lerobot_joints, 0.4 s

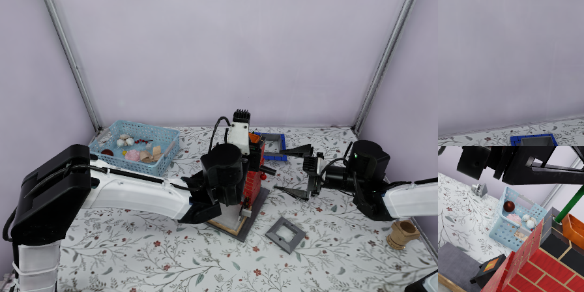R joints 23 84 29 49 -50 -37, 279 -135 214, 28 96 -6, 81 -20 55, 91. L joints -67 115 76 46 -54 6, 328 -36 291, 97 -23 9, -23 -97 -1, 6. Camera -184 17 678, 77 1 -64, 1 -100 -1
{"right_j1.pos": 23.4, "right_j2.pos": 83.8, "right_j3.pos": 29.3, "right_j4.pos": 48.5, "right_j5.pos": -50.2, "right_j6.pos": -37.2, "right_grip.pos": 97, "left_j1.pos": -67.3, "left_j2.pos": 114.7, "left_j3.pos": 76.0, "left_j4.pos": 45.5, "left_j5.pos": -53.9, "left_j6.pos": 5.7, "left_grip.pos": 6}

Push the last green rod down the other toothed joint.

{"right_j1.pos": 23.4, "right_j2.pos": 83.8, "right_j3.pos": 29.3, "right_j4.pos": 48.5, "right_j5.pos": -50.2, "right_j6.pos": -37.2, "right_grip.pos": 98, "left_j1.pos": -67.4, "left_j2.pos": 116.5, "left_j3.pos": 74.3, "left_j4.pos": 50.0, "left_j5.pos": -54.4, "left_j6.pos": 6.4, "left_grip.pos": 4}
